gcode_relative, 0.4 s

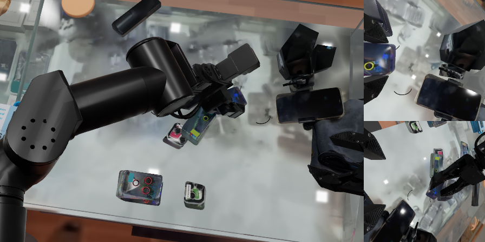R 432 -239 156, 35 57 -75, 85 -53 -1, 74. L 577 -56 49, 29 -41 -86, -84 -54 -3, 55. Camera 165 13 1061, 32 4 -95, 13 -99 0

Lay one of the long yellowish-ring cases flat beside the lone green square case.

T1 G91 G1 X0.0 Y0.0 Z0.0 A0.0 B0.0 C0.0 S74.5
T2 G91 G1 X0.2 Y0.3 Z13.2 A0.0 B-0.1 C0.0 S47.5
